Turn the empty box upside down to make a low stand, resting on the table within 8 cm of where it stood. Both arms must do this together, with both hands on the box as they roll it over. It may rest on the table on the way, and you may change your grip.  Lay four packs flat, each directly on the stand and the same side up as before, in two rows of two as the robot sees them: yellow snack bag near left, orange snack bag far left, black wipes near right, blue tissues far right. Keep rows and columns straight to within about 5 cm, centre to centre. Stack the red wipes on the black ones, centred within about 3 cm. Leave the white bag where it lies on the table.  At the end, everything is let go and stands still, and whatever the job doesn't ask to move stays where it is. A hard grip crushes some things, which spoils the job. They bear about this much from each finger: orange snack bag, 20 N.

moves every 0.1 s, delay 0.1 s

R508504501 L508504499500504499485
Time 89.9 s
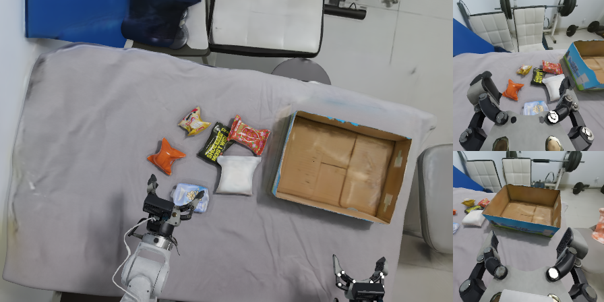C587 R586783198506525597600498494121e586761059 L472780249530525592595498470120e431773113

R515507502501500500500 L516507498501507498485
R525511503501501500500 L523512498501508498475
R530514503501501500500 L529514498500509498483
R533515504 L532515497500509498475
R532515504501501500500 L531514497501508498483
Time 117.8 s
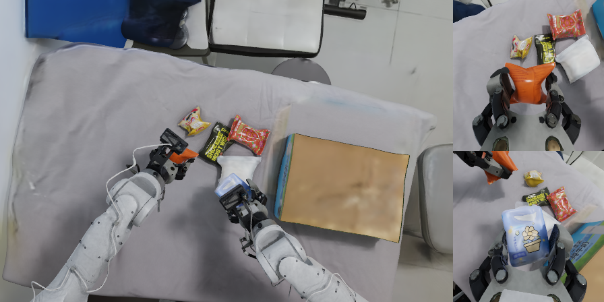C587 R506797237459567562583499556083e593765150 L471803266538577551580500440068e403747167

R522493503500508500500 L521479500500498500500
R523492504500508500500 L525476501
R526491504500508500500 L526479500501499500500
R532490505500510500500 L527481500500498500500
R536491506500512500500 L533481499500499499500
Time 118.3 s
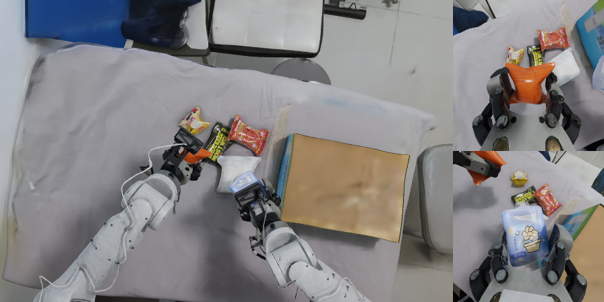C587 R517793239468567567590499544083e597764148 L481794265537577552582500442068e408748171

R535492505500512500500 L533484500501498500500
R535494505500512500500 L535488499e525509512
R536496505500512500500e507502491 L537490498500499499500e527509512
R536498505500511500500e506503490 L537494499500498499500
R536500505500512500500 L535497500500497500500
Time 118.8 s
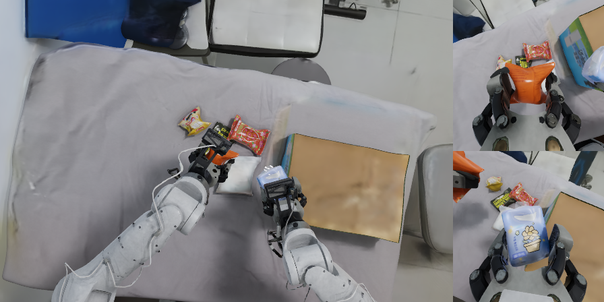C587 R535790243483567572597499523083e602764144 L499788265535577553583500445067e419752178

R537500505500512500500 L535500498
R536501505500511500500 L535499499500498500500
R536501505500512500500 L535500499
R536502505500512499500 L536500499500498500500
R537502505499512499500e498506492 L535500499
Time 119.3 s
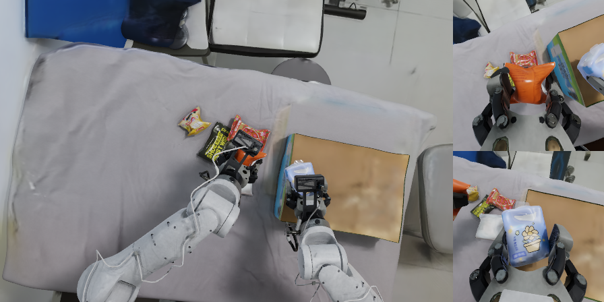C587 R553790246499567575600499502083e605764141 L517788264533577555586500448067e433753183

R538502505499512500500e495508492 L535500499500498500500
R535503505500512501500 L534501499
R535504505500512500500 L535503499500498501500
R536503505500512500500 L534504500500497501500
R538502505500512500500e493506496 L535504499
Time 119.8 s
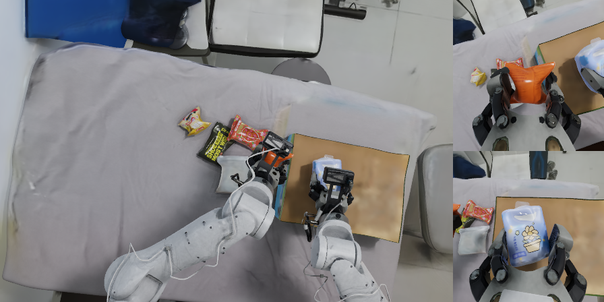C587 R571791249515567573598499481083e605766139 L535788263531577556587500451067e449752186

R538502506500512500500e489508497 L534505499501498500500
R534504504499512501500 L534506500501497500500
R535504504499512501500 L533508499
R536501506500512500500 L533508500500498500500
R536499507501507500500e491505500 L532509500500497501500
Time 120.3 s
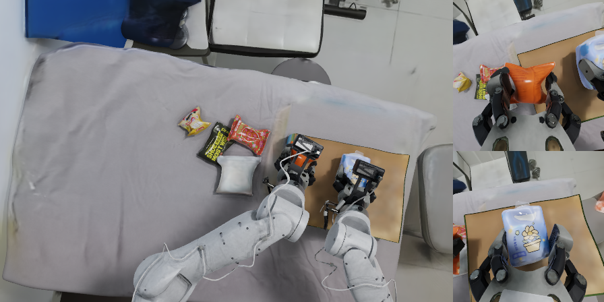C587 R590793252530568567592499460083e603767138 L553791262530576557589499454067e465750186

R535499507e492506496 L532510499
R529504503 L526508500
R523504502 L519507500
R512511501 L509514501
R506520500 L502521501
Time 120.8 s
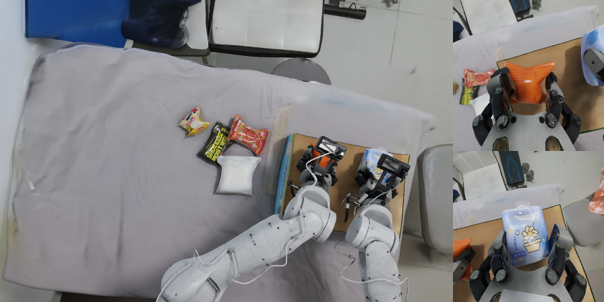C587 R604793255533566567590499457083e601768137 L567796262528576558590500456067e480746184

R500521499 L497520501
R499515499e490506498 L498515500
R499505500500500500526e492505499 L500506500500499500526
R499502499500501500526 L499502500500499500526
R500498499500501500518 L499498500500499500518
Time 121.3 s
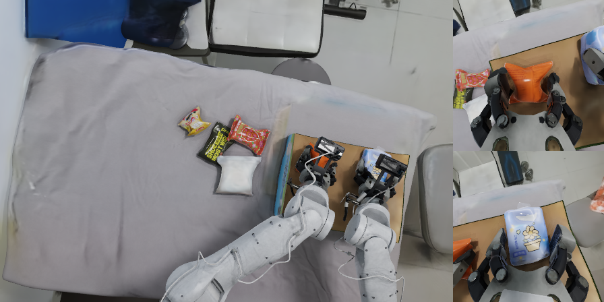C587 R605799255533567567590499457098e599770136 L567802262528577558590500456082e482746182

R499497499 L499497501
R499487500 L499486501e493493509
R500477501 L498474502e491490513
R501466502 L499460505
R501461502 L500456503
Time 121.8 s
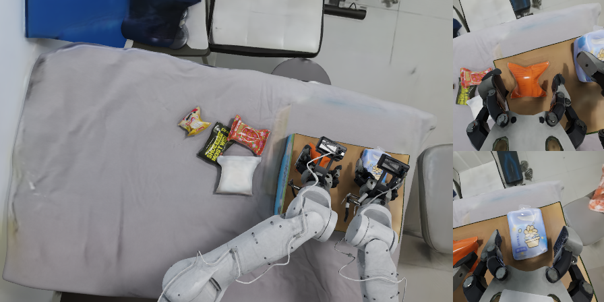C587 R604794254533568566590499456108e600770137 L567796261527577557590500457093e481744185

R501474502 L500471503
R501489502 L499489503
R501499500 L497500502
L498500502
L498500501
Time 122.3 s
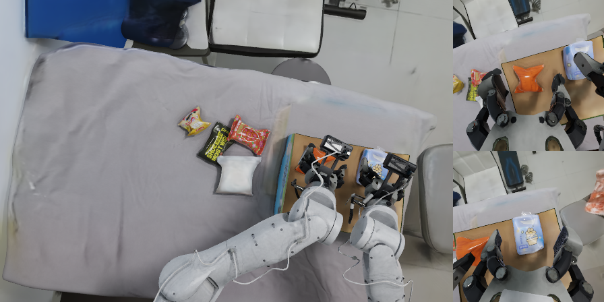C587 R605786255533567567590499456108e602767139 L567786262528577558590500457093e479741187

L498500501
hold
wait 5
R503497493498496501500 L492500503500501499500
R505494485497493502500 L484500506501502499500
R512490477497494501500 L473502508501502500500
